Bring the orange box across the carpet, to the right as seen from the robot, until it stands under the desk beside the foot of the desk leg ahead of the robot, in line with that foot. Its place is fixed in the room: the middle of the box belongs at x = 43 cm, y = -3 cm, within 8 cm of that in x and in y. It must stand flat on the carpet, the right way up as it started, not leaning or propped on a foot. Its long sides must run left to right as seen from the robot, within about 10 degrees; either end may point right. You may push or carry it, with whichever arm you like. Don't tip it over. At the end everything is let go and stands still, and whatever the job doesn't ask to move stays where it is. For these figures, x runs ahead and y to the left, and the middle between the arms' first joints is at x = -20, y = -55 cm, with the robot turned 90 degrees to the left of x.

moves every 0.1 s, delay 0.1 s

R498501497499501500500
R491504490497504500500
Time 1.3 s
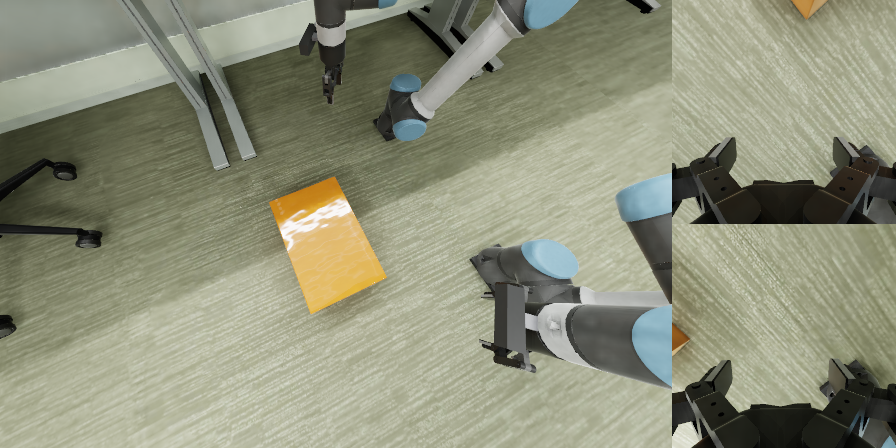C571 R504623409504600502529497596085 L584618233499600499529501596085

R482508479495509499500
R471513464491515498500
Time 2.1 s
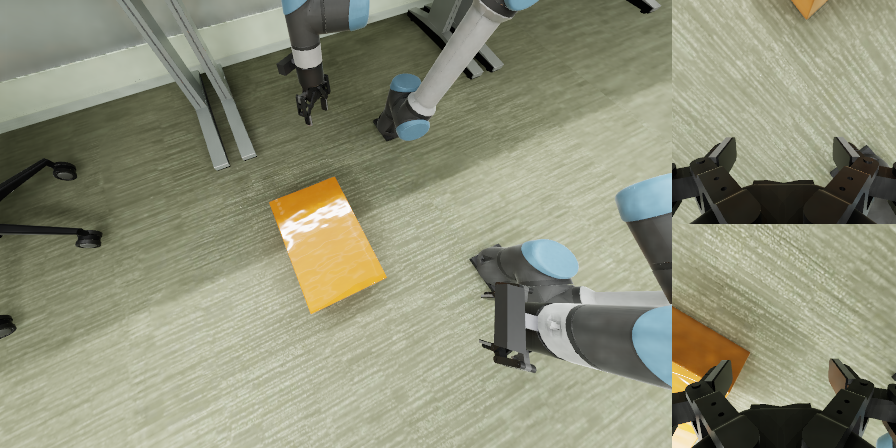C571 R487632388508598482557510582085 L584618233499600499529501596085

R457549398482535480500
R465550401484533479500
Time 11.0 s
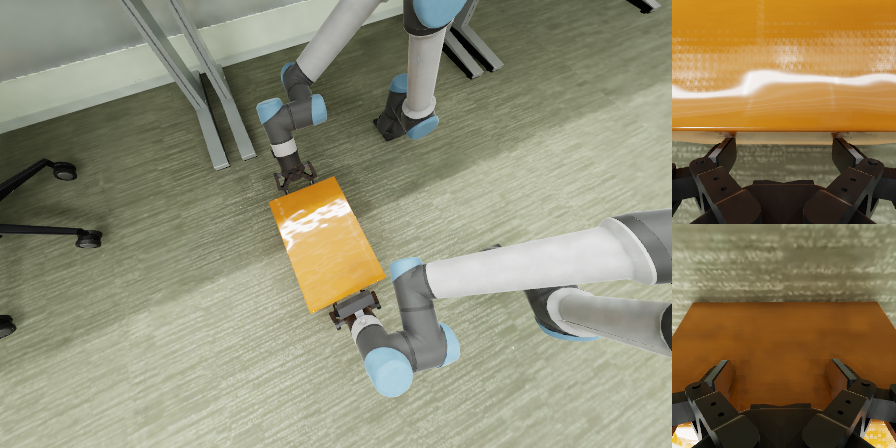C571 R472669338520585451592501540085 L514670245481588543591500541085

R500505518 L495501526501500501500
R500505520 L495501528
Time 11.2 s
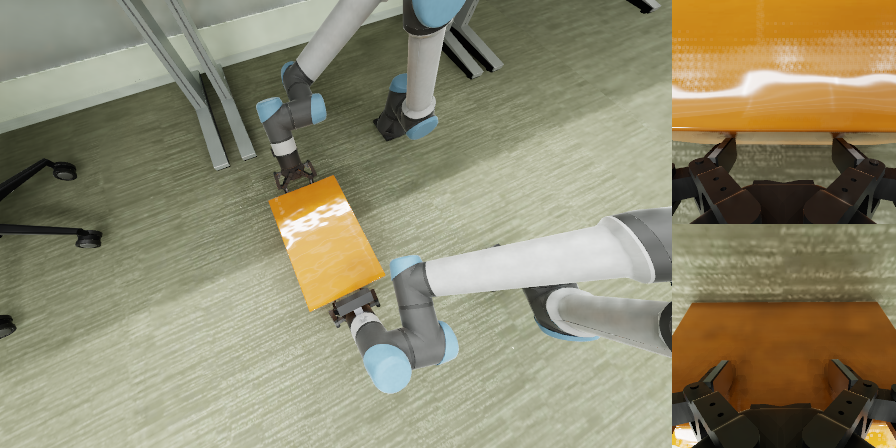C571 R471669340520585451592501540085 L513670247481588543591500541085

R500504521 L495501529
R500504521 L495500530
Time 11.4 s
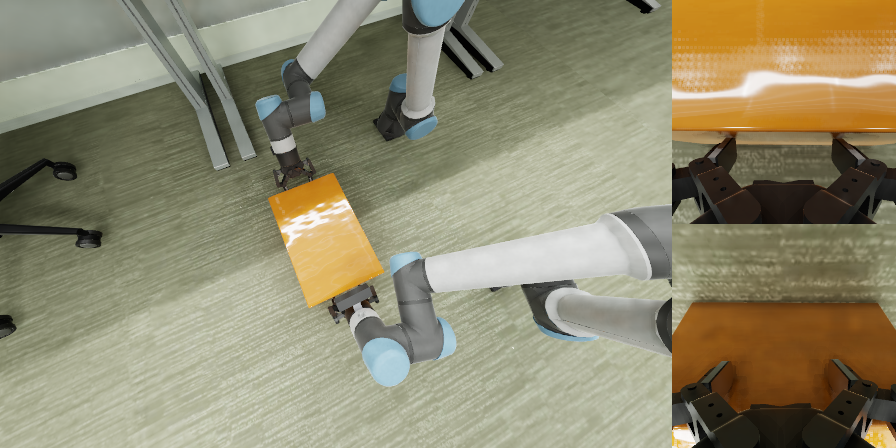C571 R471669342520585452591501540085 L513670249480588543591500541085

R500503521 L495500529
R499503521 L495500529501501500500
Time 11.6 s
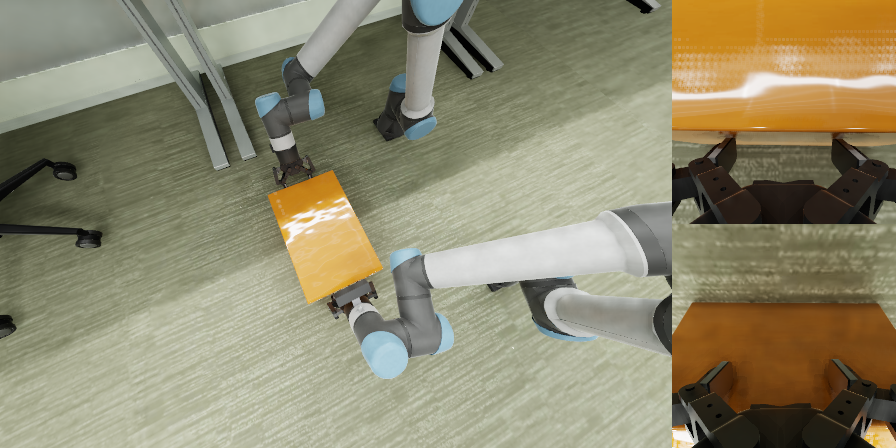C571 R470670345520585452591501541085 L512670252480588543591500542085

R499503522 L495500529
R499503522 L494499530502500500500
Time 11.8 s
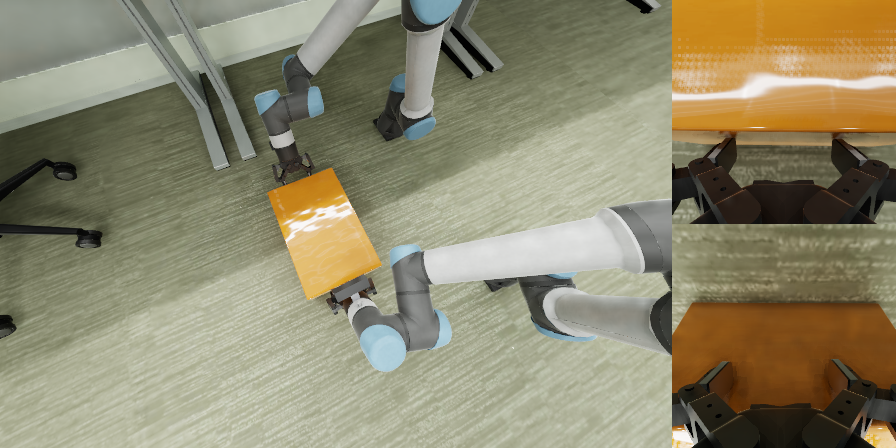C571 R469670348520585452591501541085 L511670255480588543591500542085

R499503522 L494500530
R499503522 L494500530
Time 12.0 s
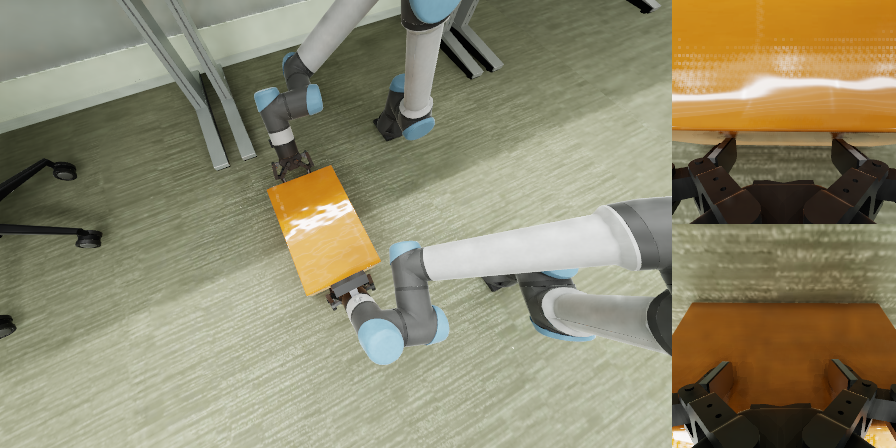C571 R468670351520585452591501541085 L511670258480588544591500542085

R499503522 L494500530
R499503522 L494499530
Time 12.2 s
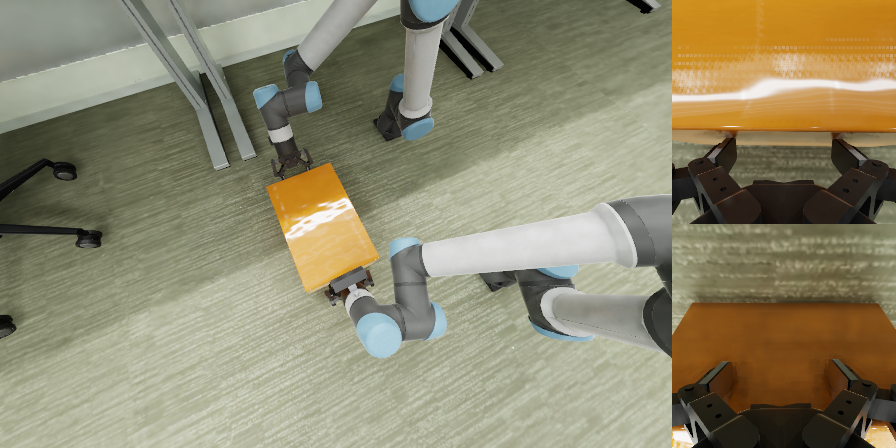C571 R468670354520585452591501541085 L510670261480588544591500542085

R499503522 L495499530
R499503522 L495499530
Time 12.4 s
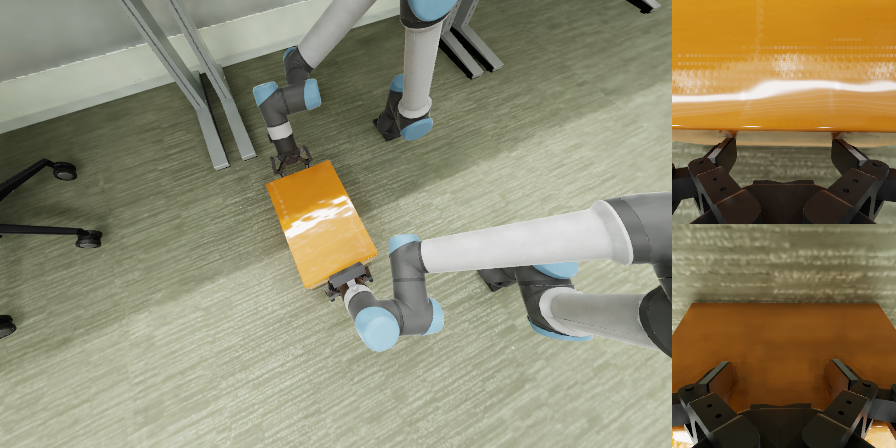C571 R467670356520585452591501541085 L509670264480587544591500542085

R499503522 L495500530501501501500
R499502522 L494500529
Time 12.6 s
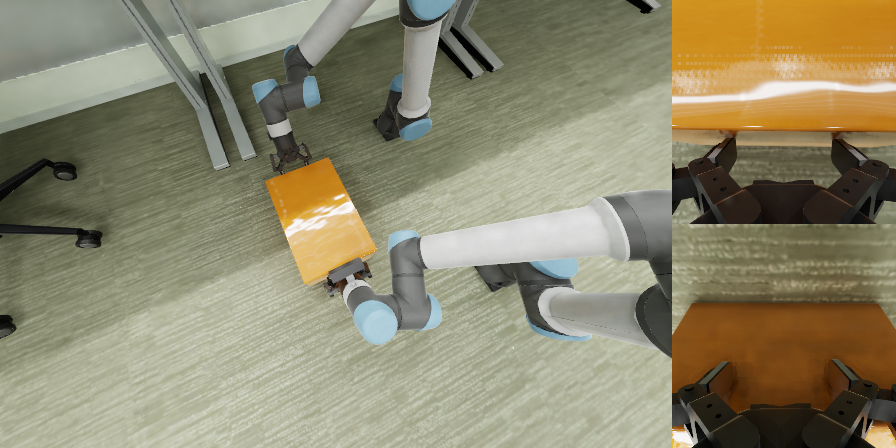C571 R466670359520585452591501541085 L509670267480587544591500542085

R499502522 L494500529
R499502521 L494500529502500501500
